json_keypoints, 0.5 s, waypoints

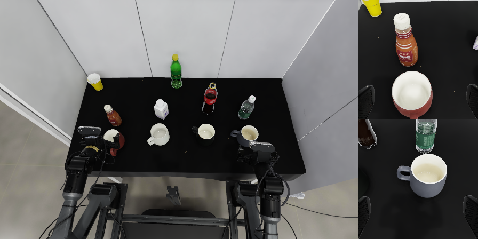R 150 -325 193, 78 -8 -63, -9 -100 1, 98. L 215 297 201, 76 -2 -65, -3 -100 -2, 98. Camera -120 -35 977, 47 2 -88, -1 -100 -2
{"right": {"points": [57.3, -315.8, 267.8, 155.5, -266.5, 191.9, 145.1, -383.7, 193.4]}, "left": {"points": [123.7, 299.0, 279.0, 212.5, 238.2, 199.7, 216.6, 356.0, 201.6]}}

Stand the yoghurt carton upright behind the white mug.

{"right": {"points": [57.3, -315.8, 267.9, 155.6, -266.1, 191.9, 145.1, -384.1, 193.5]}, "left": {"points": [84.3, 307.1, 276.8, 178.3, 254.1, 197.6, 171.9, 372.2, 199.4]}}
